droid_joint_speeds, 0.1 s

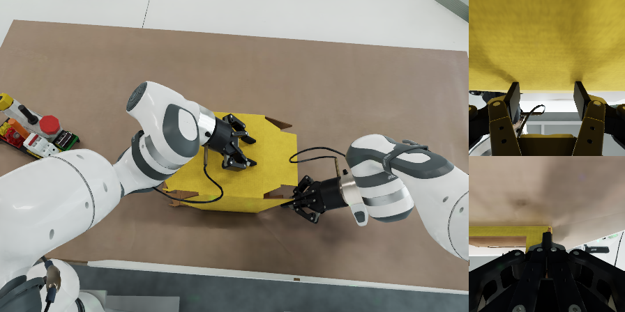R joints 6 -9 13 -159 81 125 38, 314 -129 40, -8 79 -61, -100 -9 2, 0. L joints 38 -11 -79 -133 -77 138 -76, 415 -28 136, 5 -69 -72, 100 7 1, 61. Camera 8 1 965, 43 2 -90, 7 -100 2

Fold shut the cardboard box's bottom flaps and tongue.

[-0.05, 0.26, -0.05, 0.18, -0.12, -0.29, -0.18, 1.00, 0.00, 0.00, 0.00, 0.00, 0.00, 0.00, 0.00, 0.31]
